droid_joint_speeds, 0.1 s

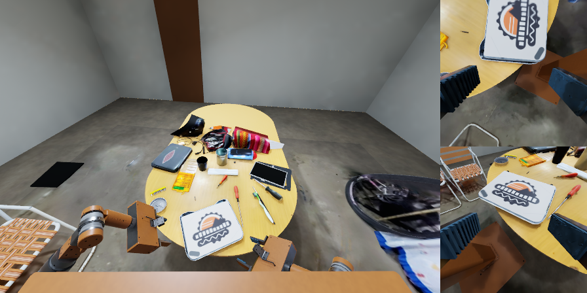R joints 90 -61 -121 -123 35 55 -10, 254 -115 140, 48 61 -63, 78 -63 -1, 88. L joints -90 -71 132 -143 -23 100 8, 315 218 165, 20 -43 -88, -91 -42 0, 88. Torso joints 261. Base. Camera 55 -1 820, 78 -1 -63, 0 -100 1

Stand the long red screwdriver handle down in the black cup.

[0.00, 0.00, 0.00, 0.00, 0.00, 0.00, 0.00, 0.00, 0.00, 0.00, 0.00, 0.00, 0.00, 0.00, 0.00, 0.00, 0.000, 0.047, -0.011, 0.01]
